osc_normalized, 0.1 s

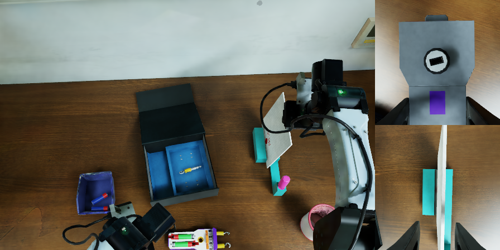R 453 -285 214, 36 10 -93, -4 -99 -12, 30. L 166 153 112, 15 23 -96, 32 -93 -17, 44. Camera 60 -7 941, 47 0 -88, -3 -100 -1

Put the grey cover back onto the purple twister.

[0.000, 0.000, 0.000, 0.000, 0.000, 0.000, 0.42, 0.010, -0.060, 0.035, -0.021, 0.043, -0.204, 0.36]
